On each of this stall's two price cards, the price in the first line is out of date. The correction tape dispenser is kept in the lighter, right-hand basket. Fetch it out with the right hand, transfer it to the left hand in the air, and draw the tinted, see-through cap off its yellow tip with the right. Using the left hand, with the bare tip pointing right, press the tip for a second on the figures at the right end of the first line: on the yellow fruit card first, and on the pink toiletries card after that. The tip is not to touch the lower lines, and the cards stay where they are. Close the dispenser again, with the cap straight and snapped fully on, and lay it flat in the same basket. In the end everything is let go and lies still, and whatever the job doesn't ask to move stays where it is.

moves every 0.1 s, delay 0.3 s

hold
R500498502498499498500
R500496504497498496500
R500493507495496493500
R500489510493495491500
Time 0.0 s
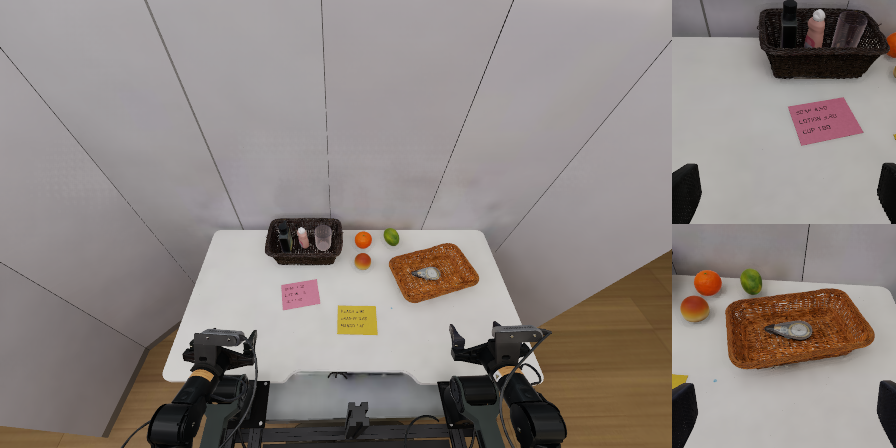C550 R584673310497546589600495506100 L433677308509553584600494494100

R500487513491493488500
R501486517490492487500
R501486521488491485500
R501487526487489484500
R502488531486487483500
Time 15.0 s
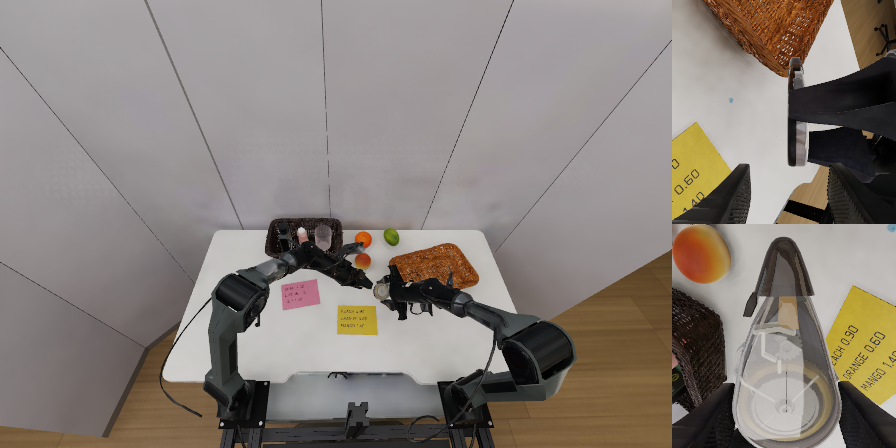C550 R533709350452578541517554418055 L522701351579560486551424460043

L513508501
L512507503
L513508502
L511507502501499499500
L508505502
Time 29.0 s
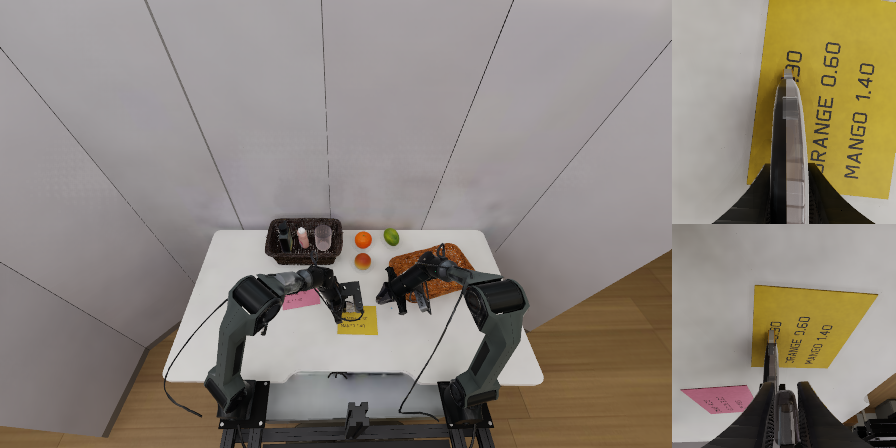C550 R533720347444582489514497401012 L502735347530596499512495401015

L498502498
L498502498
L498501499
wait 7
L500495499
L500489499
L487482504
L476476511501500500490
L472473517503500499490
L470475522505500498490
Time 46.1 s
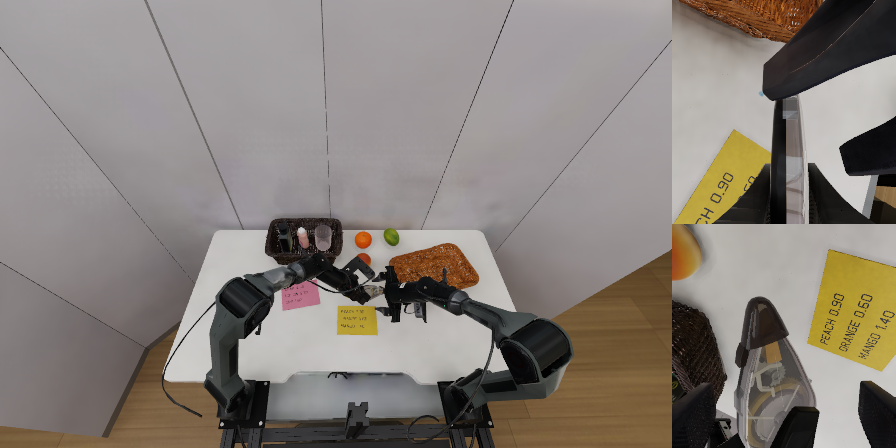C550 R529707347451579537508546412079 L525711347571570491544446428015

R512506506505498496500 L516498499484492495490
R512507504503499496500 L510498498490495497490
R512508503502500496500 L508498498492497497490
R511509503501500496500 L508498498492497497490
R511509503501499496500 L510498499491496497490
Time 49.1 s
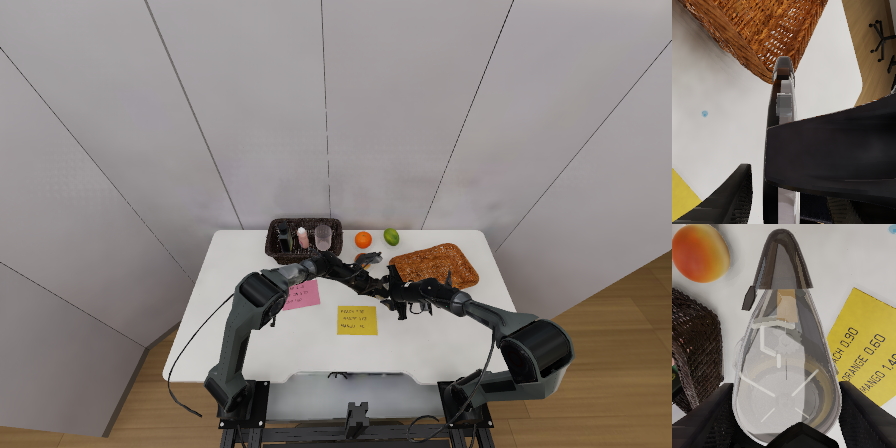C550 R533709350453579540519554418055 L535709348580558484549422461042

R498498501 L491496503
R498498500 L483490504
R499498501 L473483504
R499498501 L466480504
L471484502
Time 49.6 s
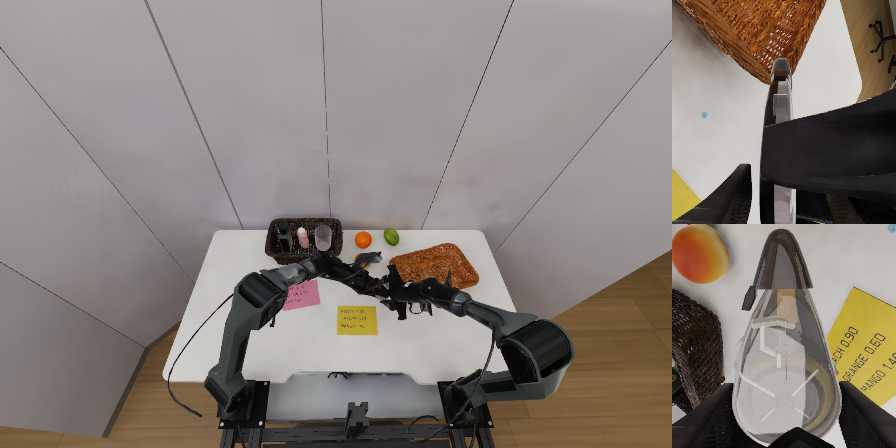C550 R533709350453579540518553417055 L533707349580558486549422460042

R504497503502493499490 L470484501
R509496506504487497490 L467483501497502501500
R509497505504486497490 L471485499497502501500
R509497503503483496490 L482492498498501501500
R510498503503480495490 L492499496
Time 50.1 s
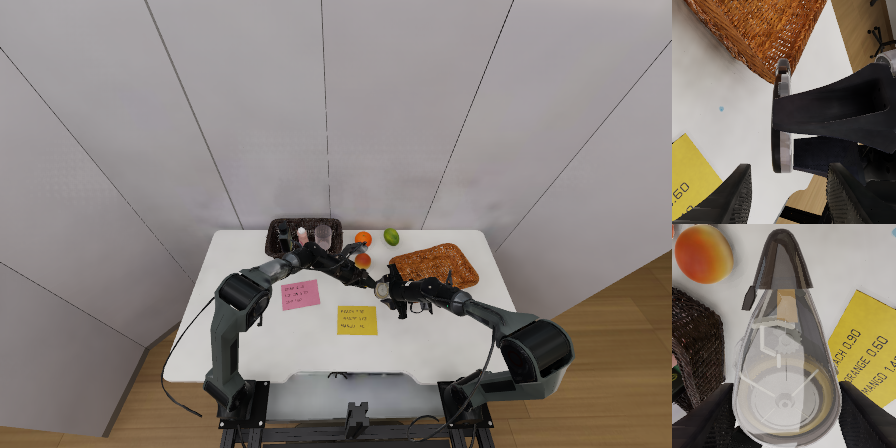C550 R535708352452578540525556421055 L521697352581557486548422459042

R513497504503477494490 L497503494497501501500
R514498504504474493490 L498504495497501501500
R515498503504474493490 L498504495498501501500
R515499503504474493490 L499503496
R515499503504474493490 L499502498
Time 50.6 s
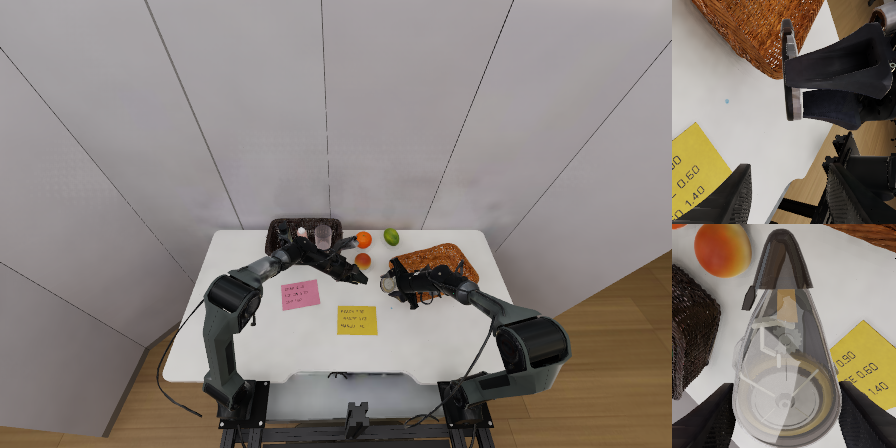C550 R540707356448579533545558432055 L518695352581557486548422460042

R515499503504474493490
R516500502504474494490
R516500503504474494490
R516500502504475494490
R516500503504475493490
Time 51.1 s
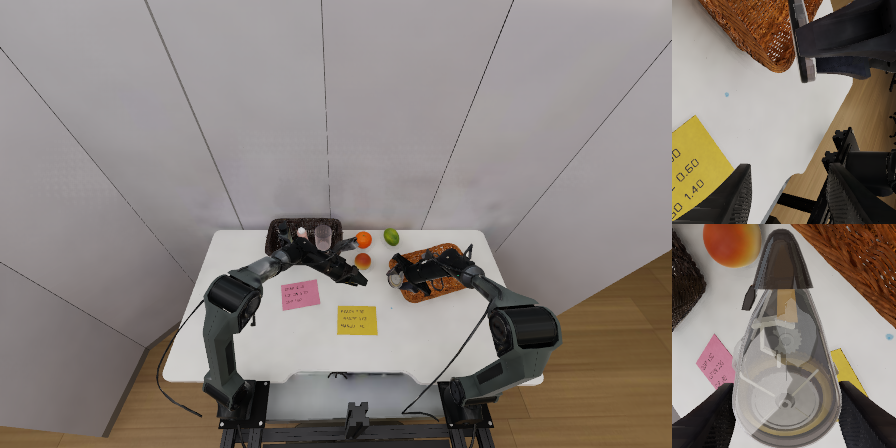C550 R547706360447582521569556455055 L517696352580558485549422461042

R517500503504475493490
R517500503504475493490
R517501502504475493490
R517501502503475494490
R517501502504475494490
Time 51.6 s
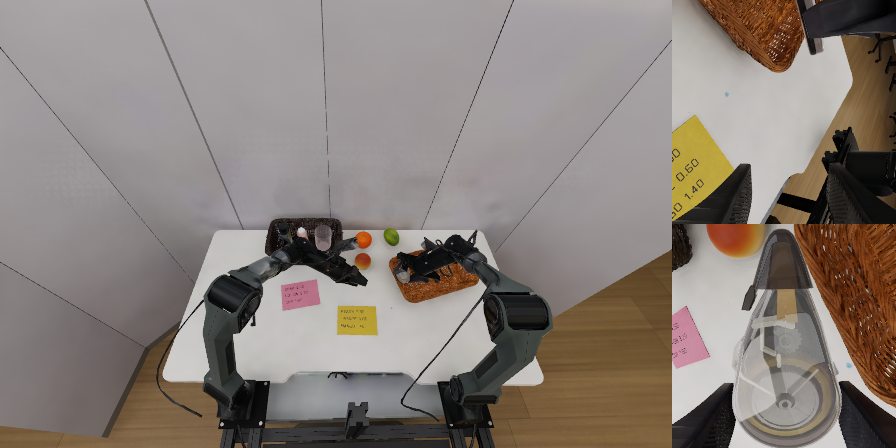C550 R555706364450586510585551488055 L517696352580558485549422461042

R518501503505475494490
R517502503507476494490
R517502503508476494490
R517502503508476494490
R517502504507476493490
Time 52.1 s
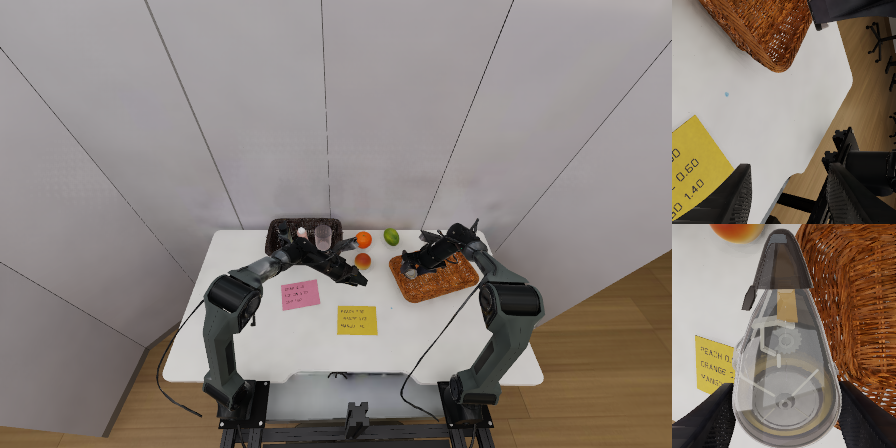C550 R562706369456590503588543520055 L517696352580558485549422461042

R517503504508477493490
R517504503509478493490
R518504503507478492490
R518505506506477491490
R519505507505477491490
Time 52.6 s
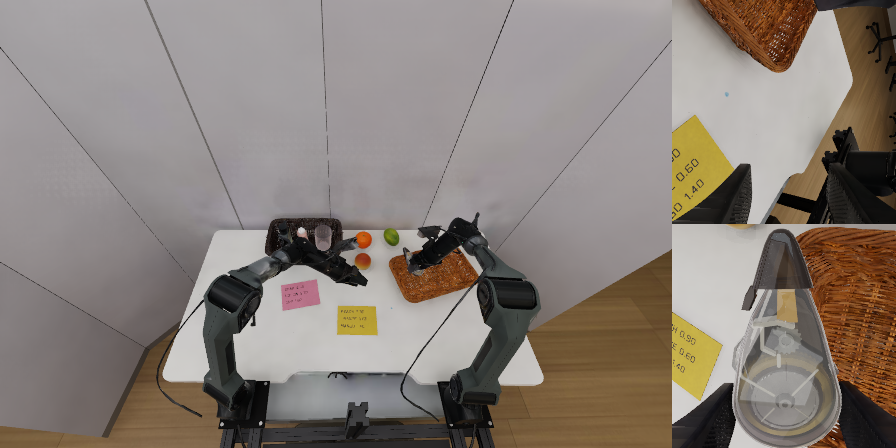C550 R567707372462593502581532549055 L517696352580558485549422461042

R519506506504477491490
R518507504504477491490
R519508504504477490490
R519509504503476490490
R519510506502476490490
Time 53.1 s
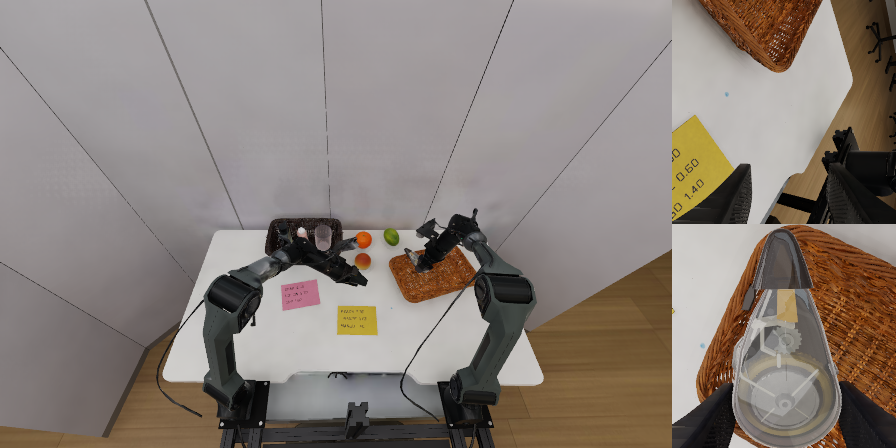C550 R574709377473596502566517574055 L517696352580558485549422461042

R519512507501476491490
R518513506499476491490
R518516505498476491490
R519518504498476491490
R519525504498476492490
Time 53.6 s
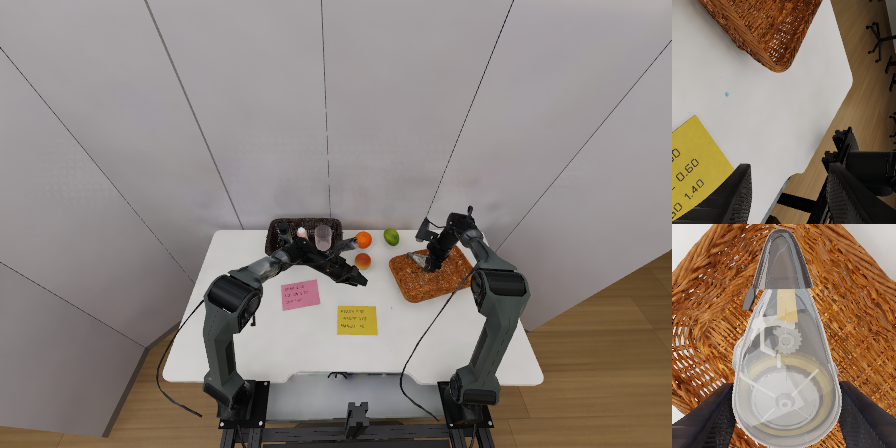C550 R582714382486599500538505592055 L517696352580558485549422461042

R517528504499477493490
R512522504500483495490
R509520504501489497490
R507518501500493498490
R506519499500495498490
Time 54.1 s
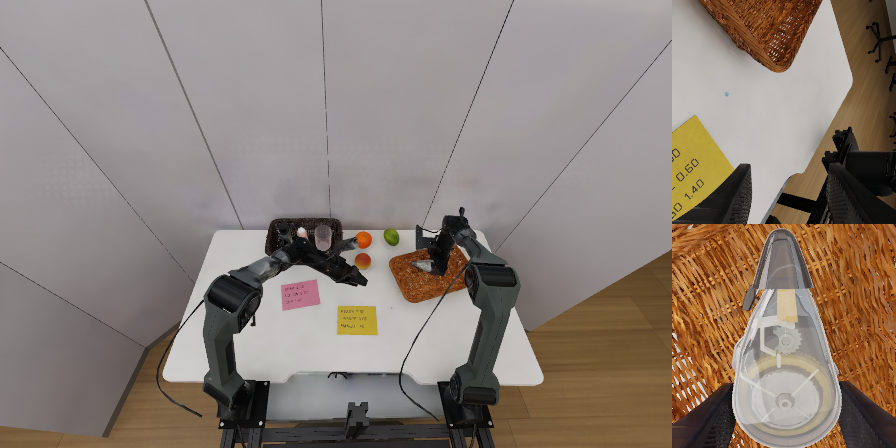C550 R587724384496600496510504599055 L517696352580558485549422461042

R505518496499496498490
R505515496499497499490
R504513496499497499490
R504512496499497499490
R504512496
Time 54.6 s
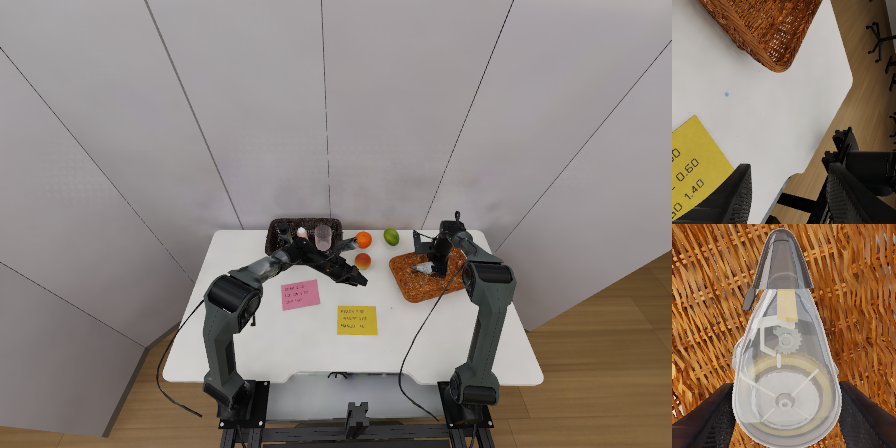C550 R588730385497600498505503600055 L517696352580558485549422461042

R504512496499497499490
R503510496
R503507495
R503504495
R503503495
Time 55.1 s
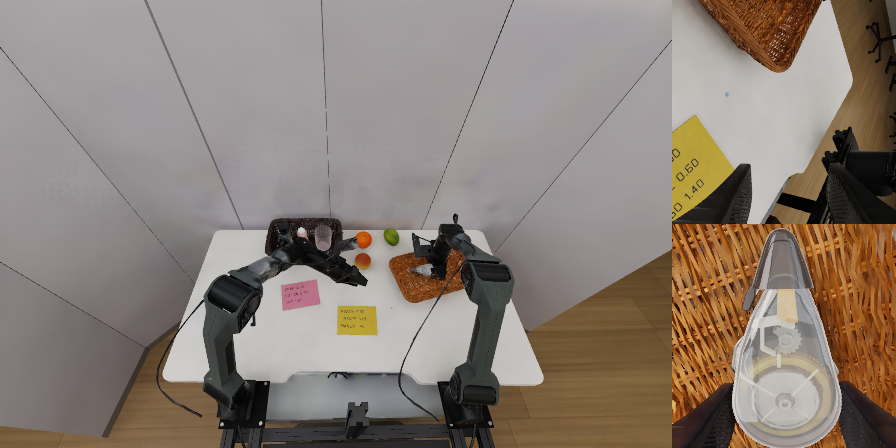C550 R588733386498600498502502600055 L517696352580558485549422461042

R502503495
R502503495
R502502495
R502501497
R501500498
hold
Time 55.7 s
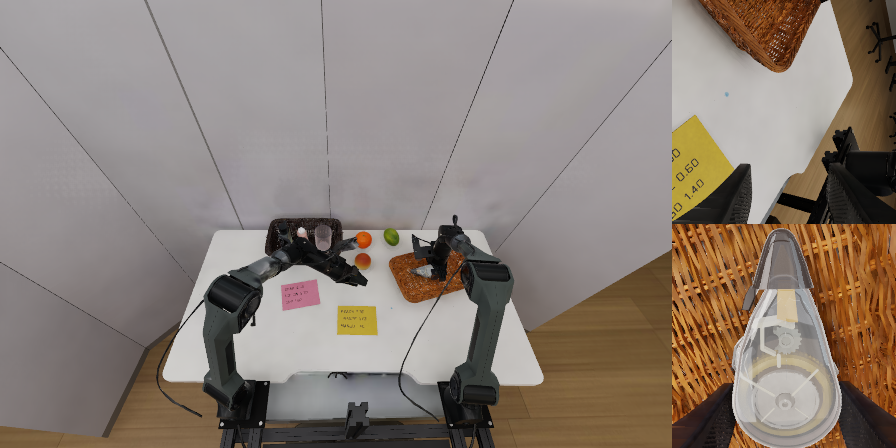C550 R589734385498600497501503600055 L517696352580558485549422461042

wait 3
R500502500
R500505500
R500508501
R500510501
R500508500
R500505500
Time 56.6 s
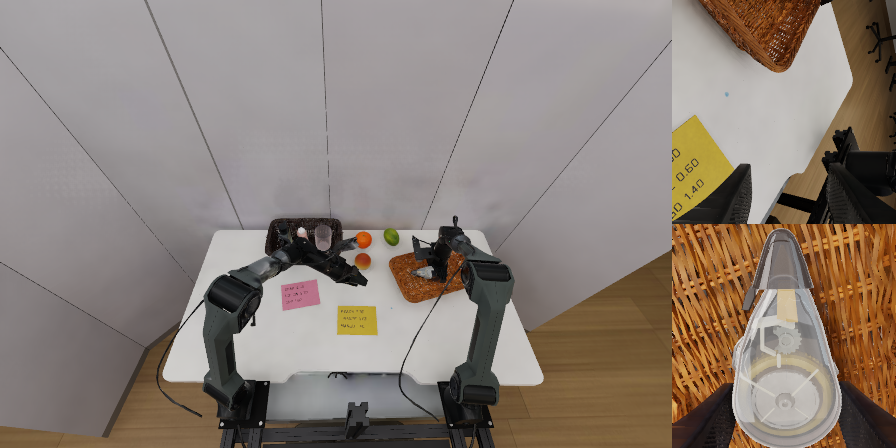C550 R589735384499600497501503600055 L517696352580558485549422461042

R500502501
R500502501
R500502501
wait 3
R500501501500500500514
R500501501500500500512
R500501501500500500510
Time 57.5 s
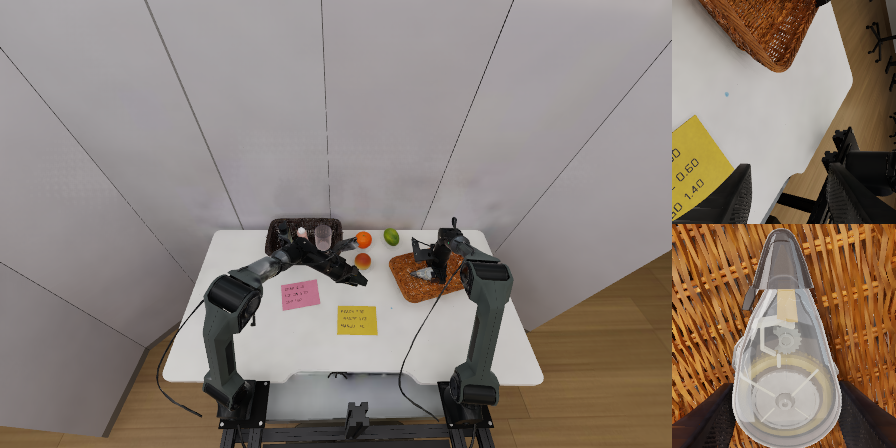C550 R589736384499600497501503600056 L517696352580558485549422461042

hold
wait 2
R499486500
R498472500
R494460500
R491452498
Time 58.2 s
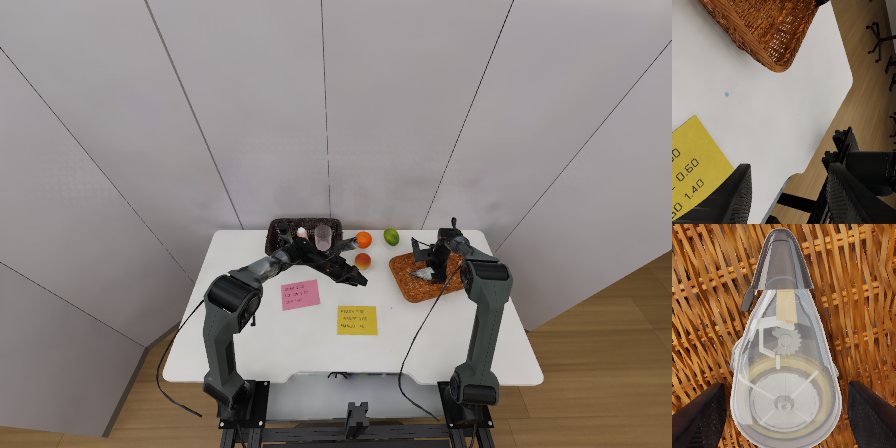C550 R589736385499600497501503600066 L517696352580558485549422461042

R486452497501501500500
R481454496
R485468496
R491480496
R496490495
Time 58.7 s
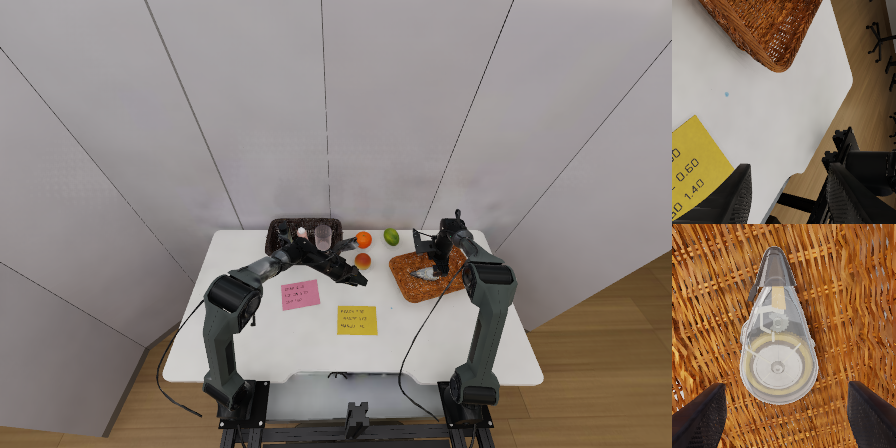C550 R586722386499600499501501600066 L517696352580558485549422461042

R497492496
R497493496
R497493496
R498494497
R498496498
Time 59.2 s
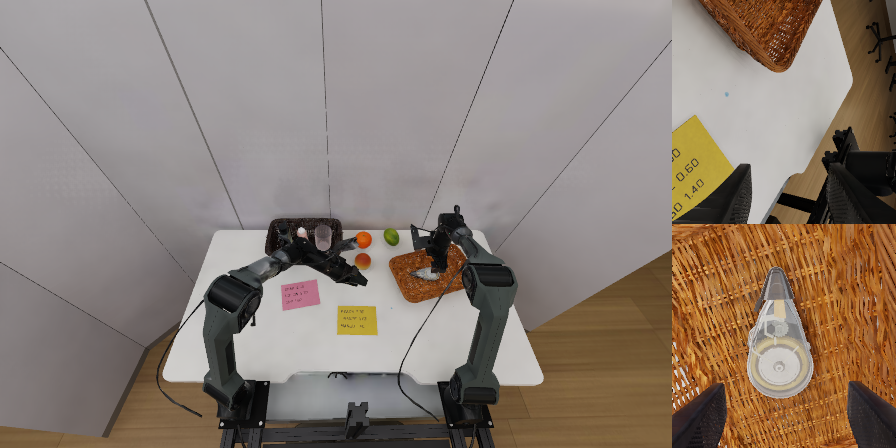C550 R585719386499600499502501600066 L517696352580558485549422461042

R499498499
hold
hold
hold
hold
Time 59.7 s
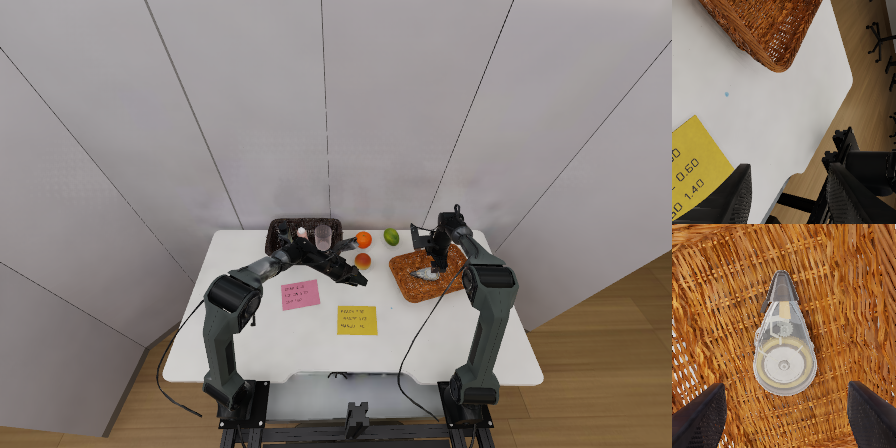C550 R584717385499600498502502600066 L517696352580558485549422461042

hold
hold
hold
hold
hold
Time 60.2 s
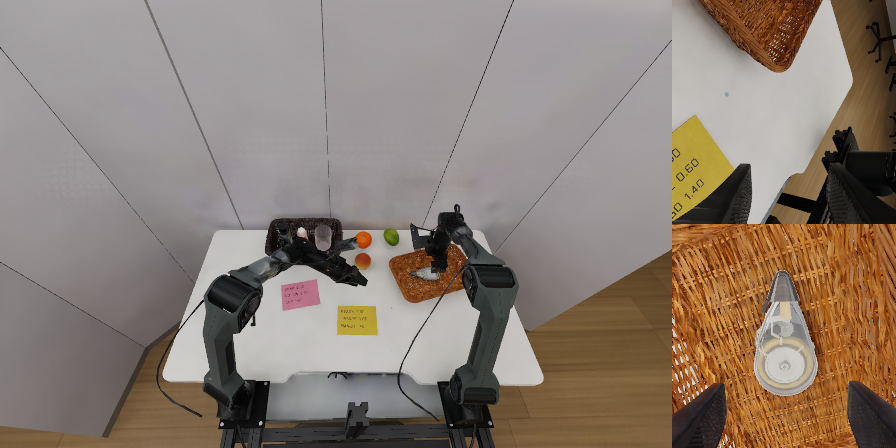C550 R584717385499600498502502600066 L517696352580558485549422461042

hold
hold
hold
hold
hold
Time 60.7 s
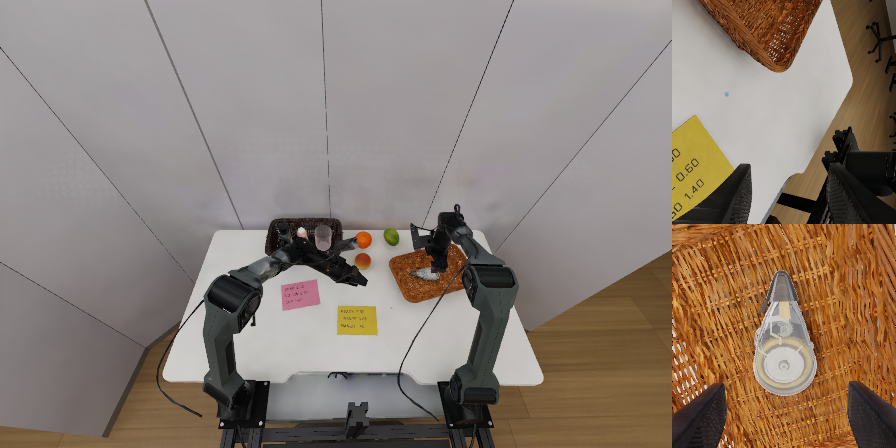C550 R584717385499600498502502600066 L517696352580558485549422461042

done
